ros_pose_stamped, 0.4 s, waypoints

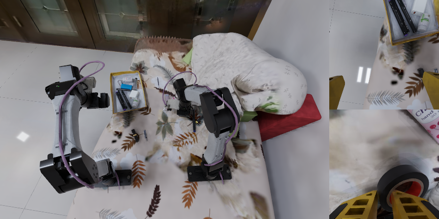R 334 -145 25, 18 -4 -98, 96 -23 18, 16. L 276 275 234, 45 -1 -89, 2 -100 2, 94. Camera -179 -8 868, 54 -3 -84, -5 -100 0
right_pose: {position: {x: 0.3344, y: -0.1453, z: 0.0254}, orientation: {x: 0.783, y: 0.615, z: 0.058, w: 0.070}}
right_gripper: {position: 0.0156}
left_pose: {position: {x: 0.2756, y: 0.2747, z: 0.2338}, orientation: {x: 0.973, y: 0.010, z: 0.229, w: 0.008}}
left_gripper: {position: 0.0939}

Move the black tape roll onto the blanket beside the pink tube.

right_pose: {position: {x: 0.3463, y: -0.1479, z: 0.0214}, orientation: {x: 0.787, y: 0.605, z: 0.084, w: 0.091}}
right_gripper: {position: 0.0107}
left_pose: {position: {x: 0.2761, y: 0.2753, z: 0.2338}, orientation: {x: 0.974, y: 0.008, z: 0.226, w: 0.009}}
left_gripper: {position: 0.0941}
